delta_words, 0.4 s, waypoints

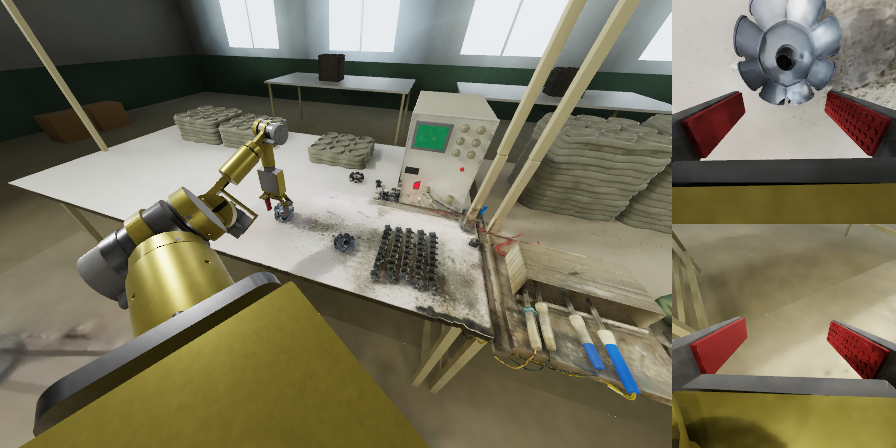R 718 932 -20, 59 65 48, 63 0 -78, 83. L -244 597 785, 0 100 0, 90 0 -43, 81. Base. Head 50 40. Camera 651, 0 64 77, 100 -1 0

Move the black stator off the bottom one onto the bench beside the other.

R right 0 L down 12 away 2 tipaway 0 open 2 B500500500 E500500
